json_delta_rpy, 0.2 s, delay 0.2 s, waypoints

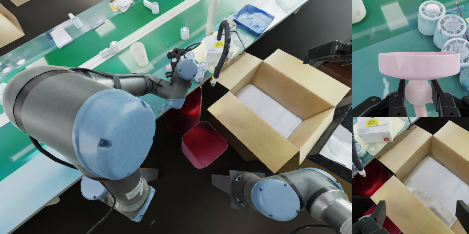R 372 -370 421, 49 -1 -87, -2 -100 0, 87. L 582 72 91, 57 24 -79, 37 -93 -2, 34. Camera 67 -17 751, 34 10 -93, 8 -99 -7

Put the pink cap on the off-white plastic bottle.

{"left": {"position": {"x": 0.1, "y": 1.0, "z": 25.9}, "rotation": {"roll": -1.3, "pitch": 4.0, "yaw": 0.0}, "grip": 0.00}}
